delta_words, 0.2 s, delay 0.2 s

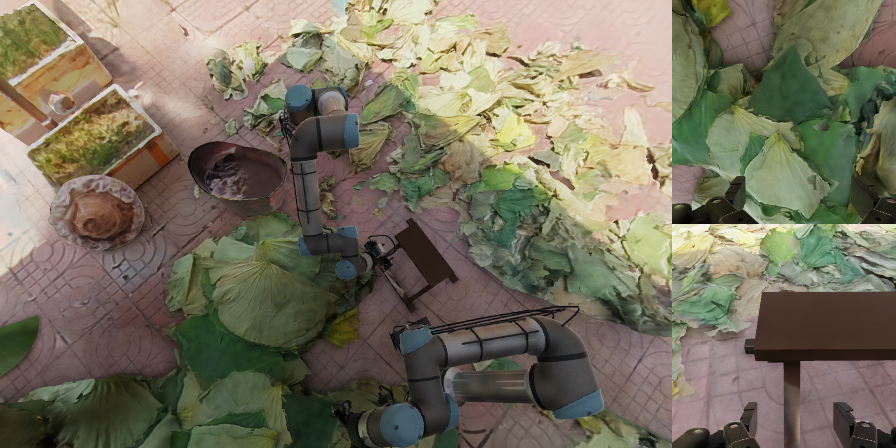R 218 1531 388, 60 69 40, 55 0 -84, 65. L 11 1094 -212, -41 88 -22, 46 -1 -89, 87. Camera 1712, 0 95 32, 100 0 0

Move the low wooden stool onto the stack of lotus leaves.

R right 35 down 40 away 21 tipaway 0 close 1
